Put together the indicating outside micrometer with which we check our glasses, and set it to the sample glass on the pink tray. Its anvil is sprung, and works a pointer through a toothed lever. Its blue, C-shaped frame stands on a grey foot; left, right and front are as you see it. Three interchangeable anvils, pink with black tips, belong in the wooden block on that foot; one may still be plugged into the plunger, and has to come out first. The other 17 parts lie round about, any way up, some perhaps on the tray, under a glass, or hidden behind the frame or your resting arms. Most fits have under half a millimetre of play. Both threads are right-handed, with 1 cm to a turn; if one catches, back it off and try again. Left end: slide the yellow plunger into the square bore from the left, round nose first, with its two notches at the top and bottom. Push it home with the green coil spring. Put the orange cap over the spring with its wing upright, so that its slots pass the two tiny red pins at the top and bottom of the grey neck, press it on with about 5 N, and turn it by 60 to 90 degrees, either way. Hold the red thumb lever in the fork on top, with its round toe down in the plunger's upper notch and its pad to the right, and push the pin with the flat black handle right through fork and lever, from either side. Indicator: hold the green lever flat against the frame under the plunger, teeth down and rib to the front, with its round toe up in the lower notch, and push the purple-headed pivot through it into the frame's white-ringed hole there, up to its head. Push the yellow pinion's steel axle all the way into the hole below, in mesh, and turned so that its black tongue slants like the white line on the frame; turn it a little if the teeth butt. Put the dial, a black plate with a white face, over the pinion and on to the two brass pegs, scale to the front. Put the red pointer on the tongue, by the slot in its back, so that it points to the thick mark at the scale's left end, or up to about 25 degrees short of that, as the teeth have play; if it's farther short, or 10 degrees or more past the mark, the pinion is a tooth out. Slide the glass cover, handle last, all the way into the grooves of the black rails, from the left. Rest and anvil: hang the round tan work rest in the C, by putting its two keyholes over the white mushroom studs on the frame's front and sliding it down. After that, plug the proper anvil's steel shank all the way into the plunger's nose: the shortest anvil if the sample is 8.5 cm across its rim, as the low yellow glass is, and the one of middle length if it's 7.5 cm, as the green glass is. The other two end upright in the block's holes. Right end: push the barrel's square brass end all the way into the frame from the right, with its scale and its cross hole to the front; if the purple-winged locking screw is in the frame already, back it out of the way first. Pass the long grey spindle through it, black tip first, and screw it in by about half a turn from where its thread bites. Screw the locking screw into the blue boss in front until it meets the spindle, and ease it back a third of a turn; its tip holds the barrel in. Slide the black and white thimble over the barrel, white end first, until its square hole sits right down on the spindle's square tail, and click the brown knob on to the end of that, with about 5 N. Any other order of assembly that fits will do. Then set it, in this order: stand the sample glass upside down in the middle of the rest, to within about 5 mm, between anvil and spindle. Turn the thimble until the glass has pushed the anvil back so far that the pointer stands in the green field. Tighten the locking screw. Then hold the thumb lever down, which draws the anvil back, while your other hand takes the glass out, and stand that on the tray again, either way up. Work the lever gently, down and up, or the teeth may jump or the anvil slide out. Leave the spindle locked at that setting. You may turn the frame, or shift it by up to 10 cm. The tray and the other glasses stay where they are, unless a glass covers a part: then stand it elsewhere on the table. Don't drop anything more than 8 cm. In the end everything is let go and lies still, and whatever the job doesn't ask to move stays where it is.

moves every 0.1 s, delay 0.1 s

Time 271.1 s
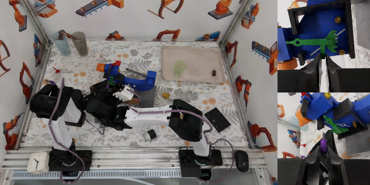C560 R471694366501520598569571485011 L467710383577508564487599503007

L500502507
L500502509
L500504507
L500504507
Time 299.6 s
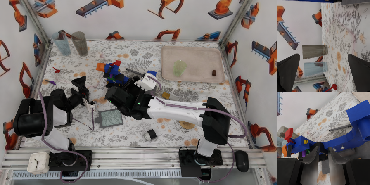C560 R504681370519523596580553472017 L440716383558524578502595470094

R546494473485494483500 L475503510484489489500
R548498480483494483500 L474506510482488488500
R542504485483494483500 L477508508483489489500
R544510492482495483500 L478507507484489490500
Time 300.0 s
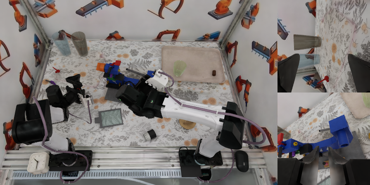C560 R517676367520531593583546467017 L432716386551529581513590459094

R542514495481495483500 L480506505484490490500
R545516498480495483500 L478503506485489490500
R535512494483494486500 L482501505488491491500
R534513491482493487500 L482498503488490491500
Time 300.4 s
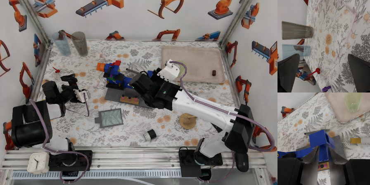C560 R530678372526541588584534459017 L426717388545537581523583450094

R535513490481492487500 L481495501488490491500
R541516491479492487500 L478490502489488491500
R532513488482491488500 L482491502491490492500
R530513484481489489500 L484494498489490491500
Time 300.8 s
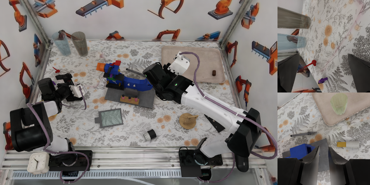C560 R541680375529549582585526455017 L421716388540541582531578446094

R531514482480487490500 L484496494488489490500
R539515483478487490500 L481492493487488489500
R541513480478485492500 L481489490488487489500
R537512477478483493500 L482487487487486489500
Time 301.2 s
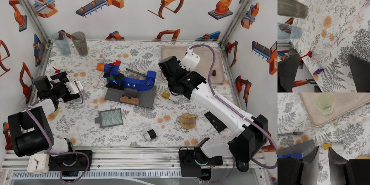C560 R554682376530558576587516453017 L416715386534547581542570442094

R535513474479481494500 L484488484487486489500
R519512475482483495500 L490491488490490490500
R517511473484481496500 L491493486490489490500
R519510472485480497500 L492494483489488489500
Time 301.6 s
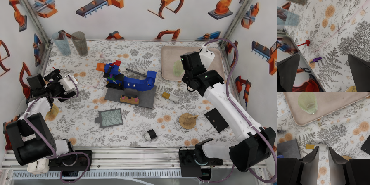C560 R568684375528567569590508456017 L411712382528553580553561441094

R529509470485479498500 L490489480488486489500
R518505474488482499500 L492487487492489491500
R512505472490479499500 L493489486492490491500
R511506470491477499500 L494493483490489490500
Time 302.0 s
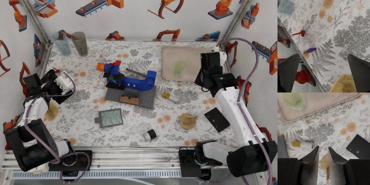C560 R581684371524571566592504462017 L409710378523559578563552442094

R521505467491477500500 L493492480489487490500
R513502471493479500500 L494489485492489492500
R507501471496477499500 L494488486493489492500
R505501469499475498500 L492489485493488491500
